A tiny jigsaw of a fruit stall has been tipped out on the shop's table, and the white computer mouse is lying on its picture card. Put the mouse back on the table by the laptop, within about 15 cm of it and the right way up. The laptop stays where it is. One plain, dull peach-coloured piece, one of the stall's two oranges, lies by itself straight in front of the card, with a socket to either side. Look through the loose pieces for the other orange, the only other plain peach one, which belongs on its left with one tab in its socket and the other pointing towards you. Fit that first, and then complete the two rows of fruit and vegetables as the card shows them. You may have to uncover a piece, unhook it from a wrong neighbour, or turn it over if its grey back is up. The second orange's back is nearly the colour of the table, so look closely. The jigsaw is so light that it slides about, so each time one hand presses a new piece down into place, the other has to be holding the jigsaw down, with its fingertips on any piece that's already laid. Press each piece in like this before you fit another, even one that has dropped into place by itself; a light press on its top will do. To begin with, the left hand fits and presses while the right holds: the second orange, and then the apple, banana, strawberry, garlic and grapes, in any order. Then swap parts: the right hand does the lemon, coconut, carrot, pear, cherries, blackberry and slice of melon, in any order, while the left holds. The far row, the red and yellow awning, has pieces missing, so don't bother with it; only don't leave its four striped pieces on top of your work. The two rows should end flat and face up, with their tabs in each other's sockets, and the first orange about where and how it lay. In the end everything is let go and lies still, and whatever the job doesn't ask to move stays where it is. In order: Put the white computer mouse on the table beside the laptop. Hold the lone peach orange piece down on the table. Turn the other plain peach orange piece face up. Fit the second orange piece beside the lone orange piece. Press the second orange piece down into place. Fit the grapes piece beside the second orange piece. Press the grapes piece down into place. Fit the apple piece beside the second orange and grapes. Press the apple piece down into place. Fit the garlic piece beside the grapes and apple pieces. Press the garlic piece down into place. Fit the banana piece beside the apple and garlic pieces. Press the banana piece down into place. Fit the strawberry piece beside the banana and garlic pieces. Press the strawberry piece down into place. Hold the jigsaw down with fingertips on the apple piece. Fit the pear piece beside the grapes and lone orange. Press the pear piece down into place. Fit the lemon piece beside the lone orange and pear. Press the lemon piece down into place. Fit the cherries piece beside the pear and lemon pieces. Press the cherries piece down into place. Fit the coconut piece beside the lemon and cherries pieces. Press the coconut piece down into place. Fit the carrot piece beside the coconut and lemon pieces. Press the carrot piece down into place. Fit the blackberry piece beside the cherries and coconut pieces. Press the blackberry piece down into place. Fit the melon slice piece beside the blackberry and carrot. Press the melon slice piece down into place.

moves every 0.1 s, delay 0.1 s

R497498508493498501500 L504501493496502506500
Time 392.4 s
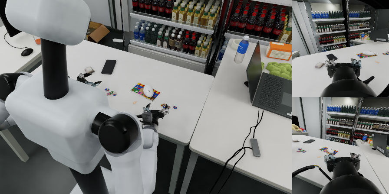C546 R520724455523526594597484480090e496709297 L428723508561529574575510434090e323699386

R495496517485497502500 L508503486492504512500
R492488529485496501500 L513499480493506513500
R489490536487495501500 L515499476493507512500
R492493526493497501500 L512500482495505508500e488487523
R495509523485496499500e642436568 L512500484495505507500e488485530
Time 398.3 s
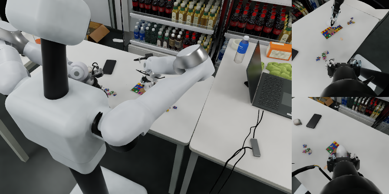C546 R506735501493591542599499517061e548619402 L450739467536593509525500403090e340631470

hold
hold
R512497496500502501490 L500499509500505494460
R525494492500505501490 L501497517500509489460
R537495490500506500490 L496501526500506490460e482494487
R536496490499504499490e507488486 L499502526500505492465e493492494
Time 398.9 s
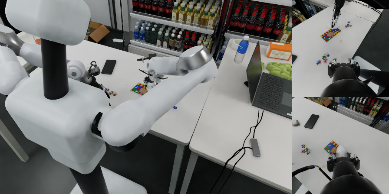C546 R512734499494591542599501513061e550618399 L451738470546588505516497401055e335632467

R537498489499503499490e506487487 L497504527500505493477
R525497494 L497503518500502496488
R526498494500503500490 L497504519501502495500
R530498492500503500490 L501503520501505492500
R540499490500505499490e506491486 L497507527500505493500
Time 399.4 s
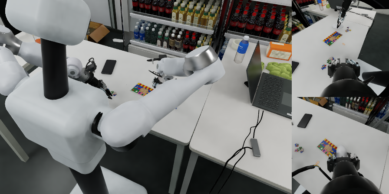C546 R526733494496591541600501508061e553615393 L452738480558581500506496400026e333631465

R526499494500503500490e500489495 L497505518500502496500
R525498494501503500490 L497506518501502495500
R531498493501503499490 L500506518501505492500
R539500489500504499490 L497509525501505493500
R526499494 L498507517501502496500
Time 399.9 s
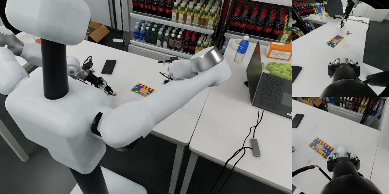C546 R541734490499591541600500503061e556612387 L452740489568573495497497400026e334633466

R526499494500503500490e500493496 L498506513502502495500
R530499492500503500490e500492495 L501503510502504492500
R541500490500504499490 L499506513502505492500
R526499494 L499505509501503495500
R527500494500503499490 L499505506
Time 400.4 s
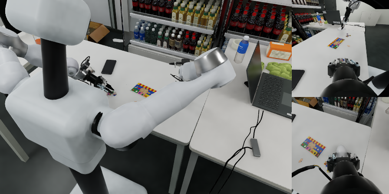C546 R555734485500591541600501498061e558610384 L452742495576564492490500401026e336636468

R530500492500503500490 L500502503
R540500489500505499490e503498492 L501502503
R528500493500504499490e499495498 L501501502
R526499495501503500490 L501501500
R530500493501503500490 L501502500
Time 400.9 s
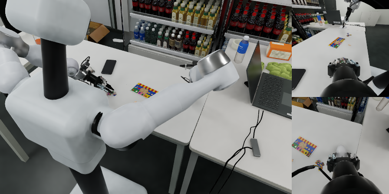C546 R568734481503591540600501492061e559610380 L452743497576564492490500401026e337637469

R541501489500504499490 L501503500
R527501492
R526501493500503499490
R530502491500503500490e500501499
R539503487500504500490e501502499
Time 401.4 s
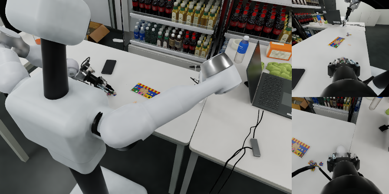C546 R582735478504591541599501488061e561612378 L452744496576564492489500401026e338637469

R528502492500503499490
R526501494500503499490
R531502491500504500490
R540503488500505499490
R527503491
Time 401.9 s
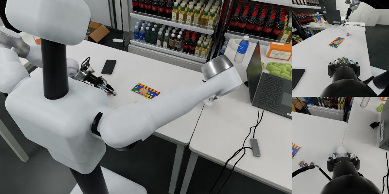C546 R596736474507591540598501482061e562613378 L452744497576564492490500401026e338637469

R526503492500502499490
R531503490500503500490
R540504487500505499490
R527503491500503499490
R526503492500502500490
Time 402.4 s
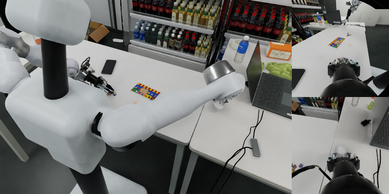C546 R611737469509591540597500477061e563618377 L452744497576564492490500401026e338637469

R531504490500503500490e500511506
R540504487500505499490e500514506
R526503492500503499490
R526503493500503499490
R530505492500503500490
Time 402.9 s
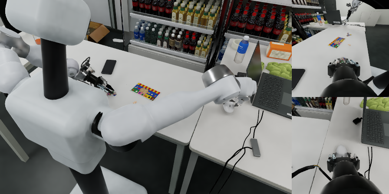C546 R624739465511591540596501473061e563624379 L452744497576564492490500401026e338637469

R538506489500504499490
R526503494501503499490
R523505495501503499490
R527507494501505500490
R526509493500504499490
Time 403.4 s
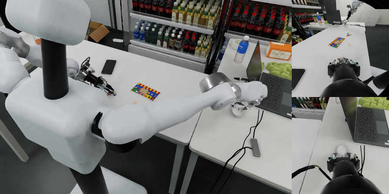C546 R637742461513591540595501467061e563634381 L452744497576564492490500401026e338637469

R518507496
R509504500
R506503499
R502504499
R501505499
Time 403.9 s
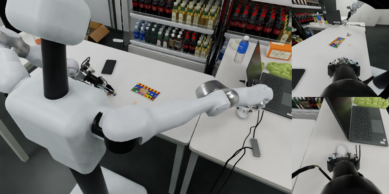C546 R644745459514591540594500465061e562644383 L452744497576564492490500401026e338637469

R499505498500500500523
R499505498499500500523
R498503498499500501517
R501499499500500500505
hold
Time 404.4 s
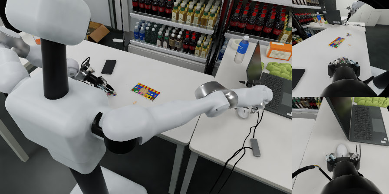C546 R643746459514591540594500465082e562645384 L452744497576564492490500401026e338637469

hold
hold
R501493500
R501486500
R501482500
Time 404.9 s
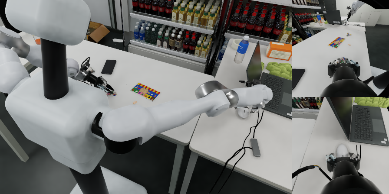C546 R643744460514591540594500466082e562644383 L452744497576564492490500401026e338637469

R501484498
R500487498
R500490498
R500492498
R500493498
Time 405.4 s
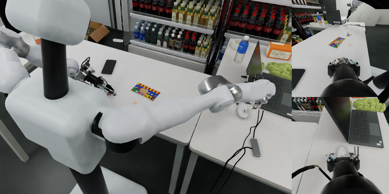C546 R643737460514591540594500466082e563637382 L452744497576564492490500401026e338637469

R500494498
R500494499
R501494498e498493504
R501497498e498495504
hold
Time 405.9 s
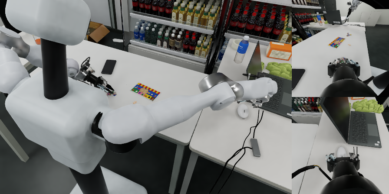C546 R644734459514591540594501465082e563633382 L452744497576564492490500401026e338637469

hold
hold
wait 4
R485496502501495502460
R472493504501489503460
R466494502501490504460
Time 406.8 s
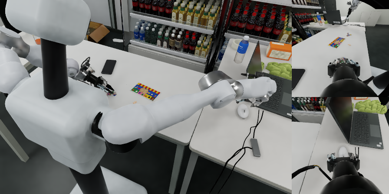C546 R639733460511591541596502471062e563631382 L452744497576564492490500401026e338637469

R465498500501492503460
R463499501501492503469
R474500501501495502482
R475500501501495502495
R469501500501493502500
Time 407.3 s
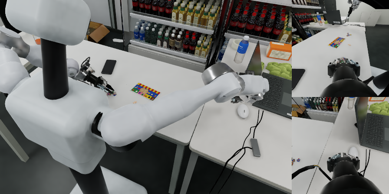C546 R623731462501590544599507485011e563620378 L452744497576564492490500401026e338637469

R464501502501492503500
R475501500501495502500
R475501500501495502500e503494488
R469501501502494502500e504494486
R462500505503493503500
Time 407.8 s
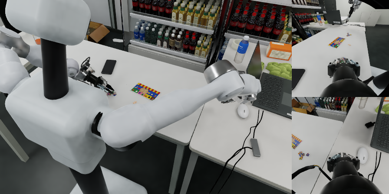C546 R609732463493589545599510496010e563615375 L452744497576564492490500401026e338637469

R473500504502495502500
R475500503502495502500
R469501503503493502500
R462501504503492502500
R474501503502495502500
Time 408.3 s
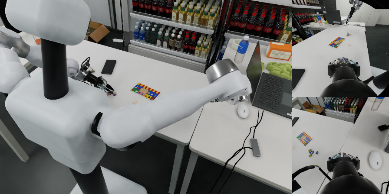C546 R593732465485586548599513508010e563613372 L452744497576564492490500401026e338637469

R474500503502495502500e504502491
R469501504503493502500e505503489
R462501505504493503500
R474500504503495501500
R474501502502495501500
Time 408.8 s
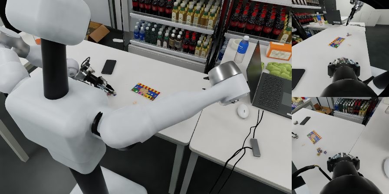C546 R578733467477584550597515520010e564612369 L452744497576564492490500401026e338637469

R469501505504494502500
R462502505504492503500
R474502502502495501500
R475502502502495501500e504506494
R467501505504493502500e504508494
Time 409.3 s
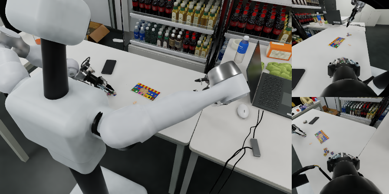C546 R564734468470581551594516530010e564613369 L452744497576564492490500401026e338637469

R462502505505493503500
R474502502503496501500
R474502502503496501500
R468502504504494502500
R462503504505492502500
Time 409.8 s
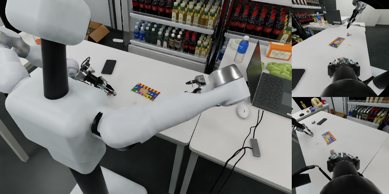C546 R549734470463576553590516540010e565615369 L452744497576564492490500401026e338637469

R474503503503495501500e502509500
R473502503503495501500e503510499
R468501505505495502500
R462503504505494502500
R474503502503495501500
